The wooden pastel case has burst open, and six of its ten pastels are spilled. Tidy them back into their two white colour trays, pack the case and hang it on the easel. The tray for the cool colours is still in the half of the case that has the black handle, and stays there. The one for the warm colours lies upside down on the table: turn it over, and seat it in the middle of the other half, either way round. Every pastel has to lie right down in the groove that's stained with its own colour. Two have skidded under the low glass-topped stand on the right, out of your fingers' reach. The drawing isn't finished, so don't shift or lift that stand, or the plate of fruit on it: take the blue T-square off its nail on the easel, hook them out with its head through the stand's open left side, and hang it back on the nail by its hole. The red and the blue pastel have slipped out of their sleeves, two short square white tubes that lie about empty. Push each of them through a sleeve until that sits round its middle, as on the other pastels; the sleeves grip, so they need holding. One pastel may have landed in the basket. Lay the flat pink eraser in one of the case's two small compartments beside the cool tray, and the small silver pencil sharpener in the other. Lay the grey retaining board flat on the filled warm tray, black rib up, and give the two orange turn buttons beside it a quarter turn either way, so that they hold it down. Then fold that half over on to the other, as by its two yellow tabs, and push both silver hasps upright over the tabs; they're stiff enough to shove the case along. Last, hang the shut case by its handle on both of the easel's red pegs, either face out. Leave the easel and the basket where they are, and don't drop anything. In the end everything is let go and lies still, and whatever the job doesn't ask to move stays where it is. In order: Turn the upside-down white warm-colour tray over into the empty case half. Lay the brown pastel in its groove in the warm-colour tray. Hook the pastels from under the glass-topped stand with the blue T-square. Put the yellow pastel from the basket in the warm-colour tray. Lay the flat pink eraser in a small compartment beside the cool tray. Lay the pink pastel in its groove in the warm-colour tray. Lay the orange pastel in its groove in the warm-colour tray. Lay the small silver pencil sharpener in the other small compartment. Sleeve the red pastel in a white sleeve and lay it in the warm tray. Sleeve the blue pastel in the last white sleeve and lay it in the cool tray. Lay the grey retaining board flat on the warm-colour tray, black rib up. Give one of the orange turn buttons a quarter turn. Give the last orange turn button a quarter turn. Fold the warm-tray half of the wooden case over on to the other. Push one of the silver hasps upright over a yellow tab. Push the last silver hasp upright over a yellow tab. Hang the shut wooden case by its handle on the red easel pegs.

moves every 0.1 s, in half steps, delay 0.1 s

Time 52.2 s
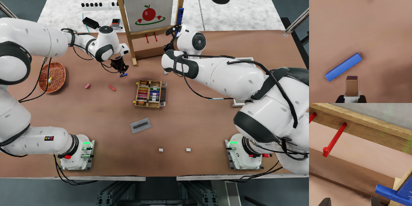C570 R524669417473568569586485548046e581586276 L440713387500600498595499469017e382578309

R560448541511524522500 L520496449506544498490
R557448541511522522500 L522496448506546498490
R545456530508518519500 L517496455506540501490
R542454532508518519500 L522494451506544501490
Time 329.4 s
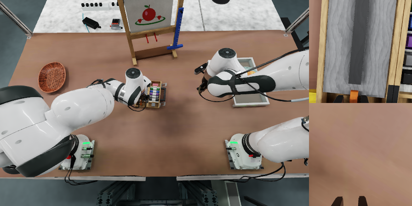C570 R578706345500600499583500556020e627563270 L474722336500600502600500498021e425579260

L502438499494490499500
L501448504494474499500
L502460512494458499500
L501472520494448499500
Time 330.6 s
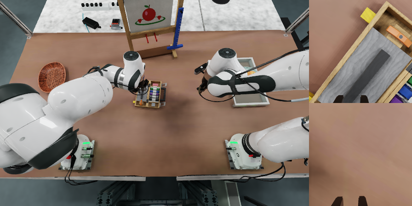C570 R578706345500600499583500556020e627563270 L474713351501600501581499559021e427582263

L513504554498438501500
L513502557498438501500
L513502557498438501500
L513500557498438501500
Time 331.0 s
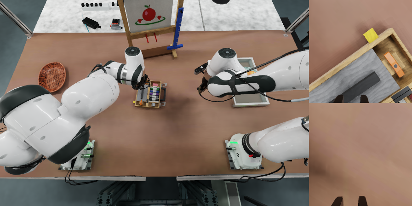C570 R578706345500600500583500556020e627563270 L475713359500600501561499580021e432586265

L513500557498438501500
L515500555497438500500
L515502555497438500500
L515508550499440498500
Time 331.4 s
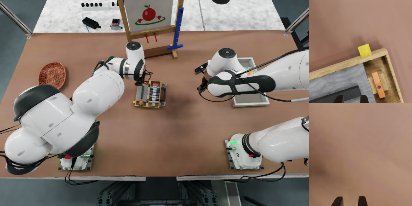C570 R578706345500600500583500556020e627563270 L475713367500600500535500594021e436591268

L514512543500444500500
L513510528500458500500
L514514520498474501500
L513516513497484500500
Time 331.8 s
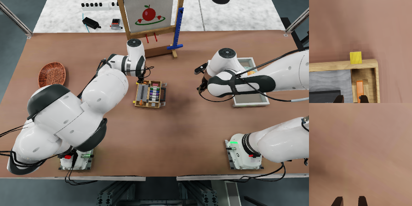C570 R578706345500600500583500556020e627563270 L476715372499600501515499599021e439596270

L515516511499490498500
L513518510497490497500
L514514507497492497500
L514514507497492497500
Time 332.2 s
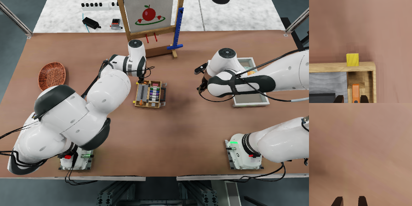C570 R578706345500600500583500556020e627563270 L476718373498600501513500599021e441598271

L515514506497494497500
L515510506499494496500
L514506504500494497500
L514502504500494497500
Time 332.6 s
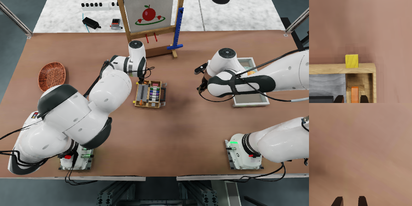C570 R578706345500600500583500556020e627563270 L475720373498600500513500599021e442599272

L515500506500494497500
L515498506500494497500
L514498504500494497500
L509498505
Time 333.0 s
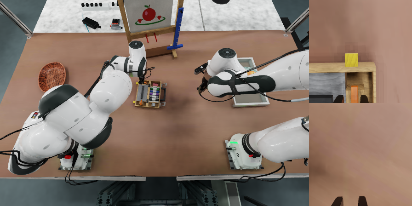C570 R578706345500600500583500556020e627563270 L477720373499600500512500599021e442600272

L505498503
hold
hold
L497498500
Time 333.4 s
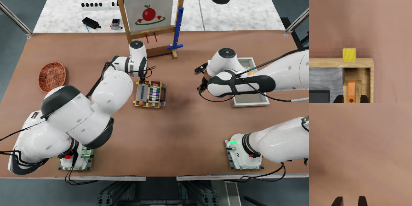C570 R578706345500600500583500556020e627563270 L478720374499600500510500599021e443601272

L497498497
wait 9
L497508497
L499514496
L500514497
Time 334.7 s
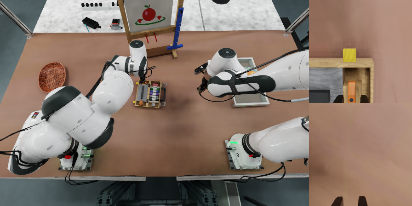C570 R578706345500600500583500556020e627563270 L477720374499600500510500599021e443601272

L500518497
L502522499
L502522499
L503522500
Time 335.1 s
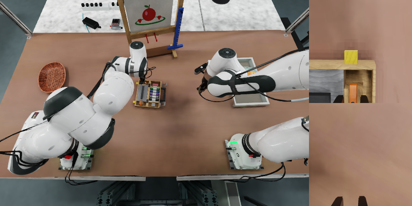C570 R578706345500600500583500556020e627563270 L477722373499600500510500600021e443602272

L504518502
L504514505
L505510506
L505506506
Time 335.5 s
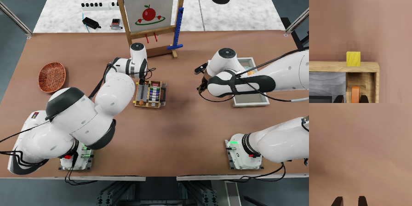C570 R578706345500600500583500556020e627563270 L477724373498600499509501600021e444603272

L505506506502502496491
L505506506502502496491
L505506506500502497491
L503504503
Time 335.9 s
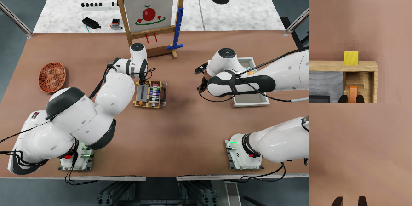C570 R578706345500600500583500556020e627563270 L477725373499600500509500600012e444603272

hold
L504496502
L506494501
L507494499
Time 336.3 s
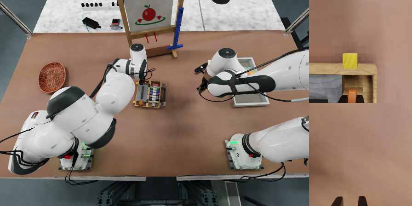C570 R578706345500600500583500556020e627563270 L477725373499600500510500600012e444603272

L507494499
L504496499
L502496499
hold
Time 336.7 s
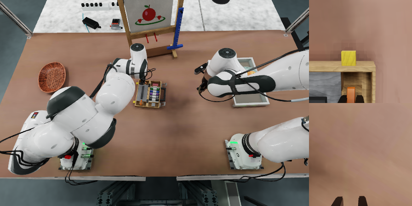C570 R578706345500600500583500556020e627563270 L478725374499600500510500599012e444603273

hold
hold
hold
hold
hold
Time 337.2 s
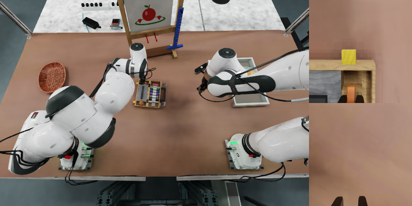C570 R578706345500600500583500556020e627563270 L478724374500600500510500599012e444603273

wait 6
Le500500497
L497502497500506500500e500500497
L499502498501514502500e500500497
L499500498501524502500e500500497
L497500500501532502500e500500497
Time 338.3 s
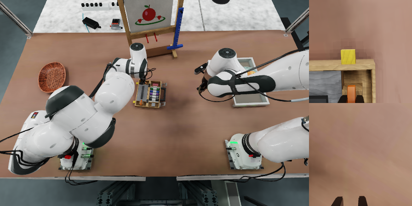C570 R578706345500600500583500556020e627563270 L478724373500600500518500598012e444603273

L497500500501542502500e500500497
L497500500501548502500e500500497
L497500500501556502500e500502497
L497500500501560502500e500502497
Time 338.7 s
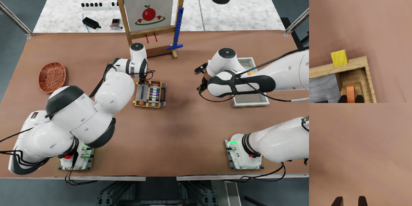C570 R578706345500600500583500556020e627563270 L478724373500600500543500590012e444603273

L497500500501566502500e500502497
L497500500501568502500e502502496
L499500498501572502500e502502496
L499500498501574502500e502502496
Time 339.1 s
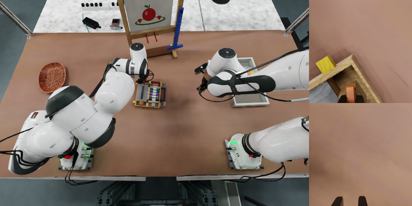C570 R578706345500600500583500556020e627563270 L478724373500600500569500572012e444603273

L497500500501574502500e503502497
L498500501501574502500e503502497
L498500501501572502500e503504497
L498500501501570502500e503504497
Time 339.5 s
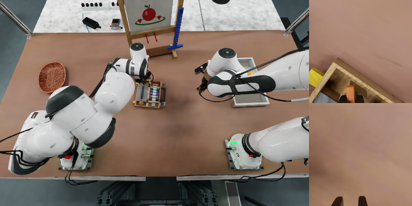C570 R578706345500600500583500556020e627563270 L478724373501600500592499540012e444603273

L498500501501568502500e503504497
L498500501501564502500e503504497
L498500501501558502500e503504497
L500500500503552503500e503504497
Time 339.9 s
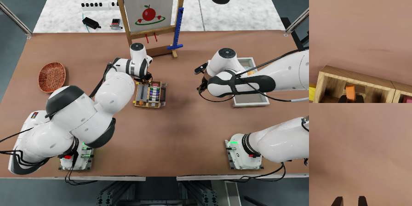C570 R578706345500600500583500556020e627563270 L478724373501600500600499506012e444603273

L500500500503546503500e503504497
L500500503503538503500e503504497
L501500502503530503500e503504497
L501500502503520503500e503504497
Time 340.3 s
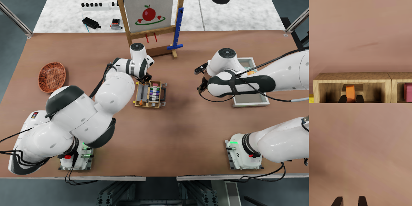C570 R578706345500600500583500556020e627563270 L478724373501600500599499485012e444603273

L501500502503512503500e503504497
L501500502503506503500
hold
hold
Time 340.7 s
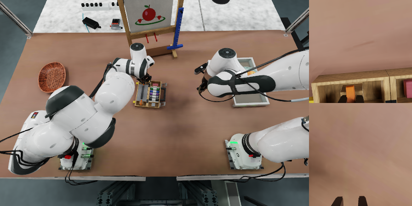C570 R578706345500600500583500556020e627563270 L478724373501600499598498481012e444603273

hold
L501500502503502503509
L501500502503502503509
L501500502501502502509
hold
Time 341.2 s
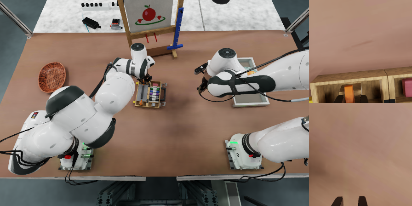C570 R578706345500600500583500556020e627563270 L479724373501600500598499479021e444603273

L495502504
L494502505
L494502505
L494502505
L495502504
L495502504
L495494504
L497484503
R476500502503492503486 L498468501
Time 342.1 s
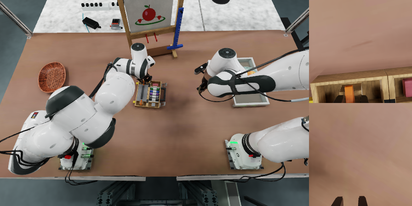C570 R578706345500600500583500556019e627563270 L478724374500600500598500479021e444603273

R451500504504486507486 L500452500
R424502506506476511486 L501448494499502498516
R406504505506470513500 L501450486499504496516
R401506506504468515500 L500456482498504494515
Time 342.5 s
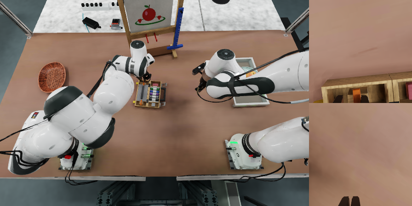C570 R570704345496600505577500564006e626563270 L477718377500600503598501478036e443601272

R394512510501468514500 L495468478500514490500
R389516516501466514494 L488478476501524489500
R390520518501468514514 L485486476504528486500
R386524519501468514500 L484490474506530482500
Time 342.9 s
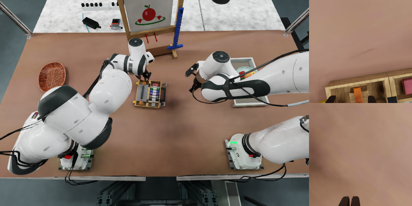C570 R558703346489599508567501574000e624564272 L476716377502600505595500469037e441598271

R385524517501468514505 L488494473506532479500
R386524516501468514493 L493498469504532476500
R385524517501468514486 L494500471504532476500
R383524516501466514500 L494500471504532473500
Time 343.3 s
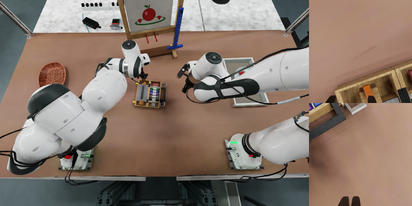C570 R544703347482598509554502584006e619566276 L473716377508599509588497452037e438594271

R386524516501468514500 L495498475504530473500
R386524516501468514500 L494498477504530473500
R383526516503466516494 L495496478505532475500
R389526516501468514514 L498496478505530475500
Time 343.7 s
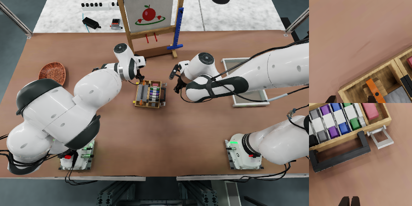C570 R528703348473596509537502593003e614569282 L470717377519598512576493436037e433589273

R386526516501468514500 L495496478505532475500
R386526519503468516505 L495496478507534474500
R402526519501474514493 L496494480505530475500
R404532519501474514486 L495494481507532474500
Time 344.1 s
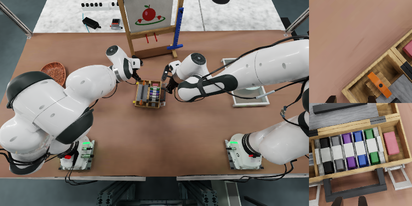C570 R516703348467594508524500597007e610572287 L467719377527596512565491424037e430586277

R406538521501472514500 L495492481508538472500
R411548521499478511500 L492492481510542471500
R420558519498484510500 L492492481511544470500
R440556518497492505500 L501490479507532474500
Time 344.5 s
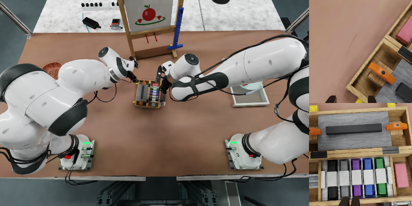C570 R505705349461592506513499599006e606576293 L464720377538592510546491412037e426584281

R452558517497494505494 L502488477507532474500
R459558513497496503514 L503488479507534474500
R468550511 L508488478507528476500
R472546510498496501505 L505488481507530474500
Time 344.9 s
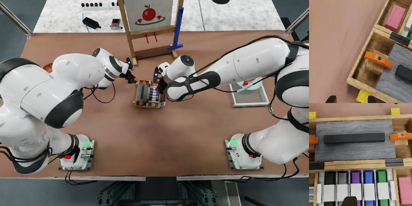C570 R501710350460591505512500599013e603580297 L461721377546589506529492405037e422583286

R476544512500496500493 L503488482508534472500
R480540511500496500486 L508486481505528475500
R483536511 L506486485507526476500
R486532511 L509486485508526475500
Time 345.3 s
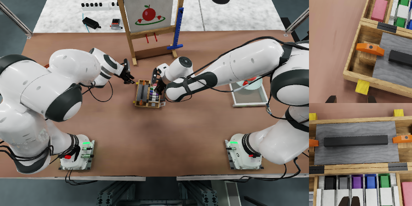C570 R499712349459591504512500599006e602581299 L458721376552585501512494401037e420583289

R487530513 L511488485508528475500
R487530513 L507490486510530474500
R489528512 L505492491510530474500
R492524509 L509494492506520479500
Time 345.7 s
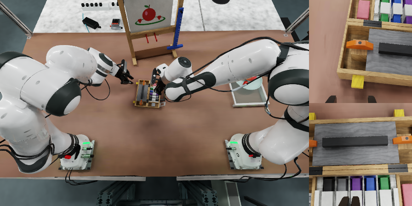C570 R498715351459591504511500599006e600583300 L456721375560580495494499400037e418583293

R494514505 L513496494503512485500
L519496495501504489500
R502494499 L523498494501502492500
R503490497 L523498497501502492500
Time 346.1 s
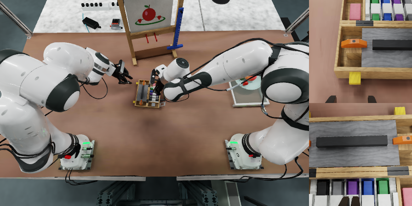C570 R497717351459591504510501599006e599585302 L455721375562578493490499400037e417583294

R505490496 L522498498501500492500
R507492496 L518498500501500494500
R507492496 L510498502
R507492496 L505500503
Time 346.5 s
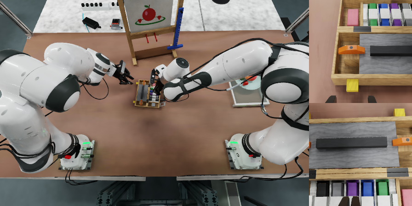C570 R497716352459591504510500599006e599585302 L458720374564577493490500401037e417583294

R507492496 L503500503
R507494496 L501500504
R508498494
R508500494
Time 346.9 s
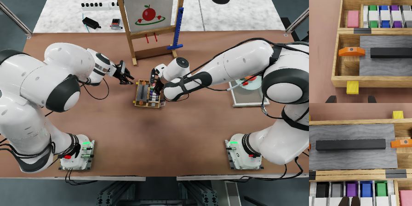C570 R497715352459591504510500599006e599585301 L458720374564577493490500401037e417583294

R508502494
R505502496
hold
hold
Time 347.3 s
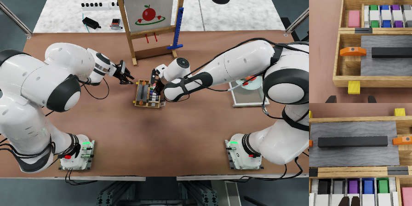C570 R498716351460591504510500600006e599584301 L458720374564577494490500401037e418583294

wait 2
R496508501
R493516501
R488526502
R484536503
R481540502
R480542504
R478538508
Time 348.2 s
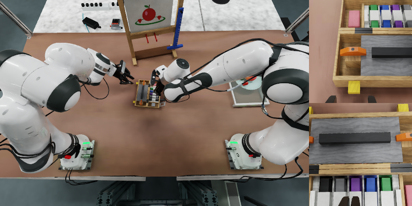C570 R499718350460592503510501600006e599585302 L458720374564577494490500401037e418583294

R476536512
R477534513
R476532515
R475532513
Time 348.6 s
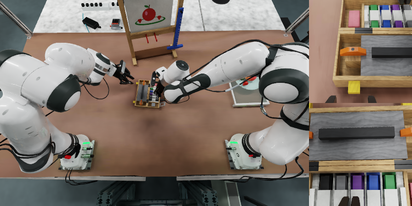C570 R499721349461592503510501600006e598586302 L458720374564577494490500401037e418583294

R473532514
R473534514
R475534513
R475534513
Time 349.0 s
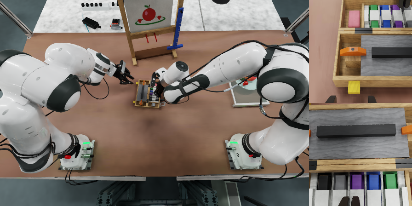C570 R499723349461592503510501600006e597587303 L458720374564577494490500401037e418583294

R476534515
R476528515
R476524515
R476520515
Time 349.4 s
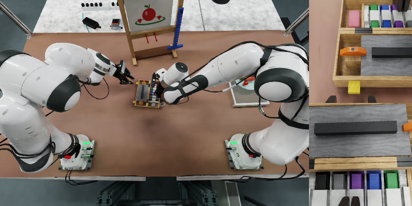C570 R499724349461592503510501599006e597589304 L458720374564577494490500401037e418583294

R475518513
R475518513
R478518511
R485516507
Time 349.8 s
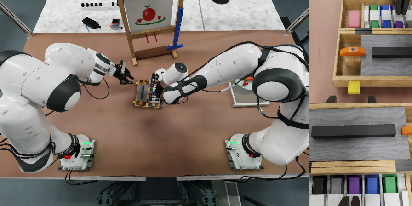C570 R497726351460591504510500600006e596590305 L458720374564577494490500401037e418583294

R493510504
R500510500
R506510498
R506510498
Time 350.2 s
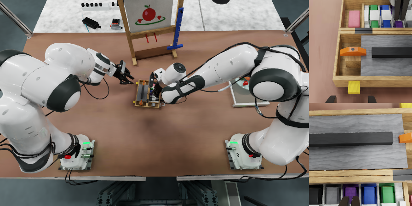C570 R495726352459591504510500599006e595591306 L458720374564577494490500401037e418583294

R506510498
R506510498
R506510498
R506510498
R506510498
R506510498
R506510498 L504508499
R506510498 L510516500
R506510498 L516524497
R506510498 L518532500
R506510498 L519532505
R506510498 L519532510
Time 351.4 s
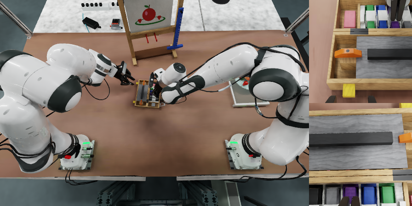C570 R495726352459591504510500599006e595591306 L460723372563577492489499401037e419585295

R506510498 L519528513
R506510498 L517526514
R506510498 L516524513
R506510498 L516522513
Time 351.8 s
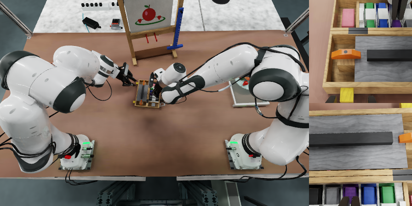C570 R495726352459591504510500599006e595591306 L462725372563577491489498401037e421587295

R506510498 L516520513
R506510498 L514520514
R506510498 L511516514
R506510498 L507514515
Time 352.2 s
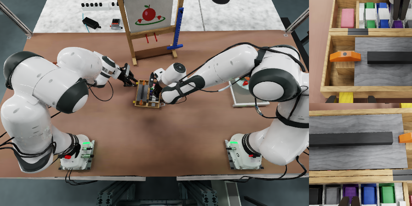C570 R495726352459591504510500599006e595591306 L464727372563577491488498401037e422588296

R506510498 L504512515
R506510498 L504510515
R506510498 L503508513
R506510498 L503508513
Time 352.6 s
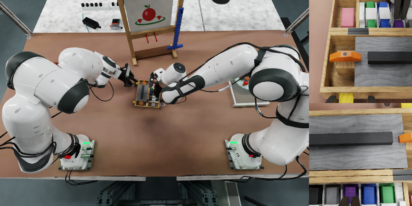C570 R495726352459591504510500599006e595591306 L464727372563577492489498401037e423588296

R506510498 L502510512
R506510498 L500508510
R506510498 L499506506
R506510498 L498502504
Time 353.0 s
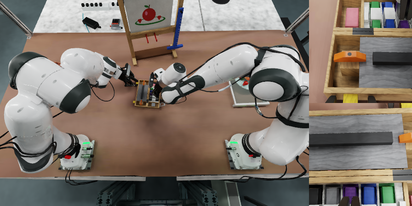C570 R495726352459591504510500599006e595591306 L464728374564577493490499400037e423589296

R506510498
R506510498
R506510498
R506510498 L500496497
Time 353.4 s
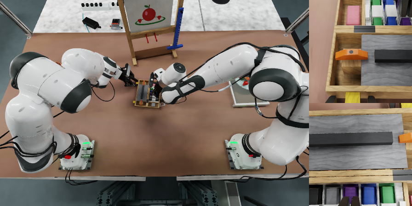C570 R495726352459591504510500599006e595591306 L464729374564577493490500401037e424590296

R506510498 L500496497
R506510498 L500496497
R506510498 L500496497
R507510496 L500496497
R506510498 L500496497
R507510496 L500496497500500497464
R507510496 L500496497500500497464
R507510496 L500496497499500498465
